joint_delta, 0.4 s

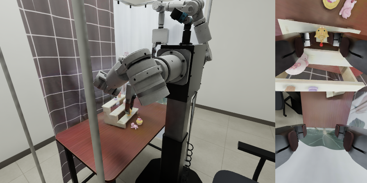R joints 69 106 -100 -65 21 -96 87, 373 -411 491, 0 4 -100, 100 -1 0, 101. L joints -148 -109 -39 68 -30 -115 -79, 426 1 78, 12 4 -99, -31 95 0, 37. Camera -249 797 651, 55 -76 -34, -81 -59 0

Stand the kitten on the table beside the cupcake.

L488489491510496475490499
